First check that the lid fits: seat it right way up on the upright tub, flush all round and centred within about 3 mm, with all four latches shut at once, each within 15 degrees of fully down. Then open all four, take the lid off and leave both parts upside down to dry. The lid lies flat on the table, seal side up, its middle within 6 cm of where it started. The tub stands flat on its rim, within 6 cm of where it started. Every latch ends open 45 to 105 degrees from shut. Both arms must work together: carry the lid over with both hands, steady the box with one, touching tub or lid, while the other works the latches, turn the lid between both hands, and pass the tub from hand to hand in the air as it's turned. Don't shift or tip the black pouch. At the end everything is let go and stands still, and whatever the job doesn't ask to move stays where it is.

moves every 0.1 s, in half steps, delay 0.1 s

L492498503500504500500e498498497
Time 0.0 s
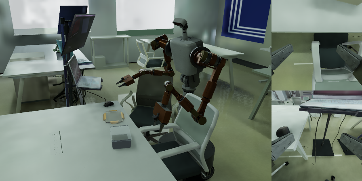C520 R454693827412537471468498595084e595676883 L535696610475597493467499595084e610686625

L475494513496520501500e486494487
L452490521494536502500e473486475
L431486533492552503500e459478462
L416486541490564502500e449470450
L413488546486572500500e441460443
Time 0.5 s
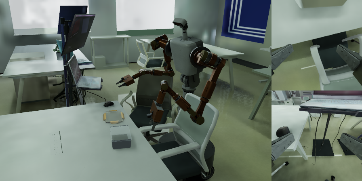C520 R454693827412537471468498595084e595676883 L521694617473596498504503600084e602681617

L415490547484578499500e437450437
L420494546485582496500e434442434
L429498537487580495500e434434434
L438502526487578495500e439428433
L450508513487572492500e444424437
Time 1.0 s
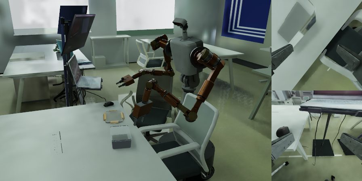C520 R454693827412537471468498595084e595676883 L503694628477597505565512575084e588668603

L459508497490564490500e449422440
L465508485493556490500e455422446
L472506473494548492500e465424449
L476504465495540493500e472430456
L479500463497532495500e478440464
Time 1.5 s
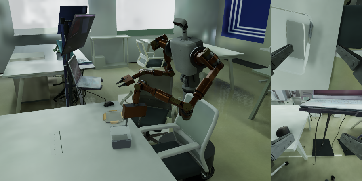C520 R454693827412537471468498595084e595676883 L494697625489599509595508531084e577649588

L484498467499524496500e485450471
L490496475501516497500e491462480
L494496485499510498500e495478489
L499498496e498492497
hold
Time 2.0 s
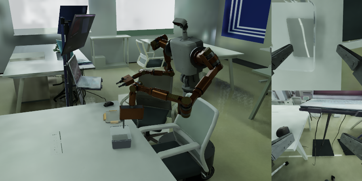C520 R454693827412537471468498595084e595676883 L491697618493599511599505516084e574639582

hold
hold
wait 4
L496512498500500500460
L494524495500502500460
L493528493498502501477
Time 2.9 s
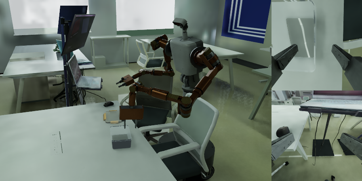C520 R454693827412537471468498595084e595676883 L490699618493599510599506515048e574639583

L494528495500502500494
L494526495500504500500
L495518496
L498518501500500500482
L500522500500500500482
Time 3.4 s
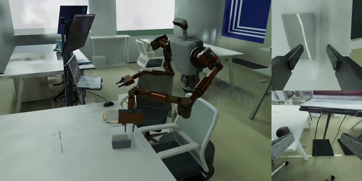C520 R454693827412537471468498595084e595676883 L488704617492599510599506513038e574640584

L500522500500500500493
L500520500
L501516502
L502514499500500500487
L500514500500500500487
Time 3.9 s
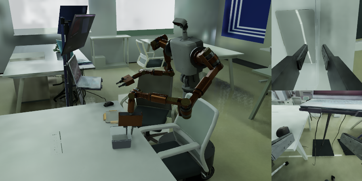C520 R454693827412537471468498595084e595676883 L488709617492599510599506513022e574642585

L500514500500500500495
L501508502500500500486
L500502500500500500486
L500500500500500500495
L502500499500500500495
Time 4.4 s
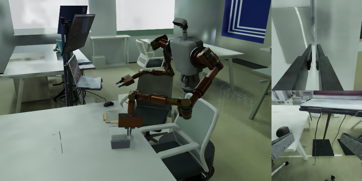C520 R454693827412537471468498595084e595676883 L488711617492599510599507513006e574643585

L500500500500500500495
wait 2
L500478500
L501456502
L499470503
L498490497
hold
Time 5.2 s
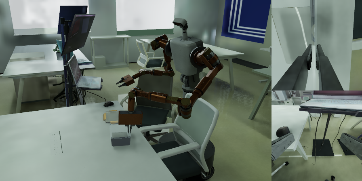C520 R454693827412537471468498595084e595676883 L489707617493599510599506512006e574641584

hold
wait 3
R502500489502496499500 L504500512500504500495
R502502479503492498500 L509500523500508500495
R503502476505490497500 L513500525500510500495
R503500476505490497500 L513500525500510500495
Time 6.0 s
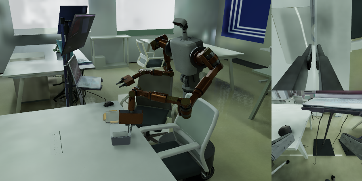C520 R455693824413538469465497594084e594676884 L490706619493599510599506509006e574641584

R502500474503490498500 L512502528500510500495
R502502474504490499500 L512502528500510500495
R504502478506492498500 L512502524500508500495
R504502478505492497500 L510500522500508500495
R503500476503490498500 L512500524500508500495
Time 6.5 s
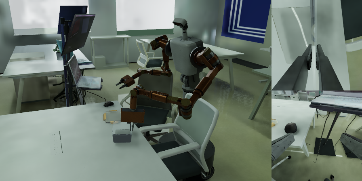C520 R456694818417542463457494590084e589677886 L493706626494599511600506501006e574643585

R502500474503490498500 L511502526500510500495
R502502474505490497500e482508495 L512502528500510500495
R503502476505490497500e483508493 L514500527500510500495
R505500475503492498500 L513500525500510500495
R503500476503492498500 L509500523500508500495
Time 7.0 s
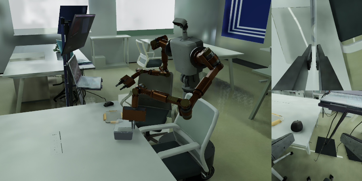C520 R457694810422546457449492585084e582679887 L496706634494599511599507492006e574644586

R503500476503490498500 L510502525500508500495
R501502477506490498500 L513502525500508500495
R502502474506490498500 L513502525500510500495
R503500473503490498500 L511502526500510500495
R502500474503490498500 L511502526500510500495
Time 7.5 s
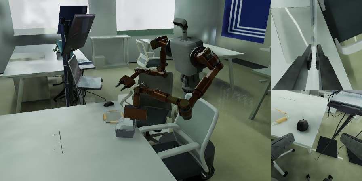C520 R457694804427549453442490581084e577680888 L499707639496599511599506484006e574645588

R503502473505490497500 L512500528500510500495
R502500479503492498500 L509500520500506500495
R502500479503492498500 L505506511
R502502474505490497500 L503512505500502500495
R501502470505488497500 L503512505
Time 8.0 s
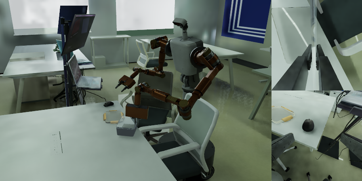C520 R459695797433553448434489574084e569682887 L501708644496599512598506479006e573646589

R501502470506488498500 L502512506500502500495
R502502472506488498500e471508486 L502512506
R502500474505490497500 L503512505500502500495
R501500473505490497500 L501508502
R499502471505490497500 L500504500
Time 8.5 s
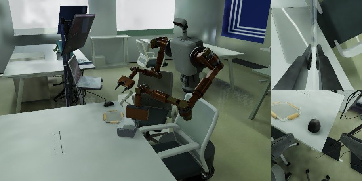C520 R459695791439557445427487567084e561684885 L502711645496599512597506477006e574647590

R499502471505488497500 L500502500
R499502471503488498500 L500504500
R499502471505488497500 L500504500
R500502476505490497500 L501504502
R497500475504490499500 L501502502500500500540
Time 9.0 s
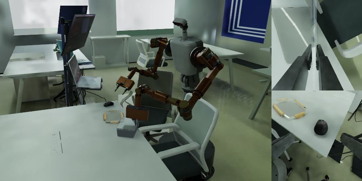C520 R459696783448562441420487558084e550685882 L502711646496599512597507477006e574648590

R498502472506490498500 L500502500500500500540
R498502472505490497500 L500502500500500500529
R498502472505488497500 L500500500500500500506
R498504472505488497500
R497502475503490498500
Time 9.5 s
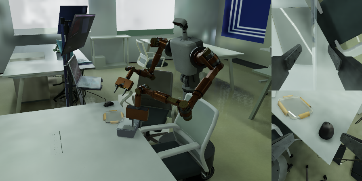C520 R459697776455566440414487550084e542685879 L502711646496599512597507477050e574648590

R498502480503492498500 L500488500500500500534
R498502480503492498500 L500476500500500500534
R498502480503492498500 L500472500500500500515
R496500481503492498500 L498470501
R496500481503492498500 L499470498
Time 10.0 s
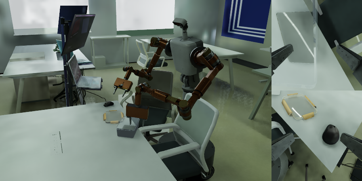C520 R459698771461569439410488543084e535685875 L502707646496599512597507476084e573646590

R496502481503492498500 L499472498
R499502481504492499500 L500472500
R497502482504492499500 L500470500
R496502488 L499480498
R495502486502494499500 L499480498
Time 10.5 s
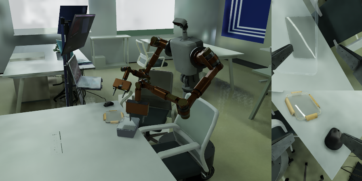C520 R459699766467571438407488536084e528684871 L502700646496599512597507476084e571644589

R497502482503492498500 L500474500
R496502481503492498500 L498470501
R496502481503492498500 L498470501
R496502481505492497500 L500472500
R496502481503492498500 L500472500
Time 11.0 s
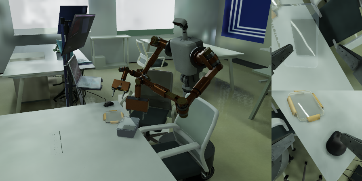C520 R458700762473574439405489529084e523683867 L502693646496599512597507476084e569641588

R496502481503492498500 L500470500
R496502481503492498500 L499470498
R493502476503490498500 L499482498
R493504473505490497500 L500494500
R493504473505488497500
